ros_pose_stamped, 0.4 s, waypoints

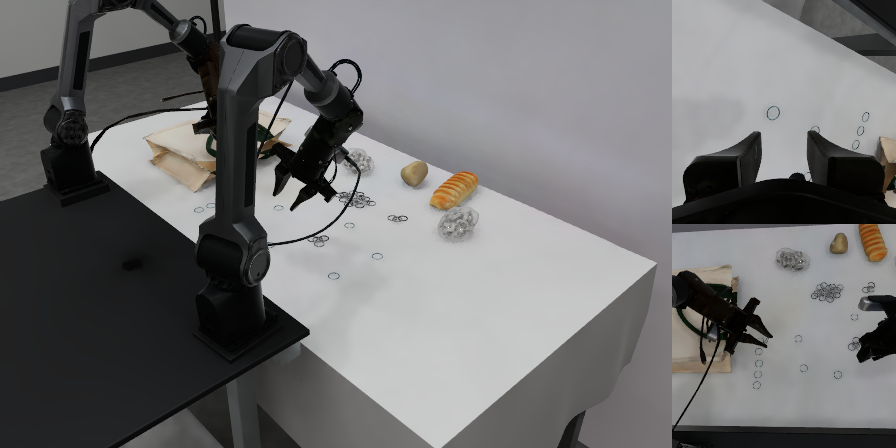R 246 -107 140, -21 46 -86, -28 81 51, 36. L 289 143 133, -20 -65 -74, -91 40 -11, 21. Camera -383 -967 727, 56 64 -52, 75 -66 0
right_pose: {position: {x: 0.2461, y: -0.1074, z: 0.1403}, orientation: {x: 0.167, y: -0.950, z: -0.255, w: 0.064}}
right_gripper: {position: 0.0357}
left_pose: {position: {x: 0.2887, y: 0.1427, z: 0.1331}, orientation: {x: 0.494, y: -0.790, z: 0.238, w: 0.273}}
left_gripper: {position: 0.0212}

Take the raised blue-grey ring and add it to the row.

right_pose: {position: {x: 0.2593, y: -0.1987, z: 0.0803}, orientation: {x: 0.245, y: -0.969, z: 0.005, w: 0.000}}
right_gripper: {position: 0.0363}
left_pose: {position: {x: 0.3367, y: 0.1671, z: 0.1031}, orientation: {x: 0.310, y: -0.941, z: 0.078, w: 0.114}}
left_gripper: {position: 0.0103}
